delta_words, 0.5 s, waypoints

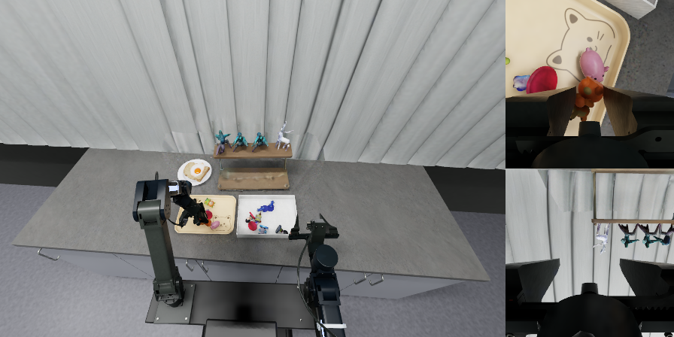R 209 711 347, -1 6 100, -100 1 -1, 84. L -227 917 437, 45 88 -12, 31 -29 -91, 30. Camera 987, 0 77 63, 100 0 0

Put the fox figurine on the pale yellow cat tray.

R right 0 L left 10 down 19 near 1 tipnear 1 close 30
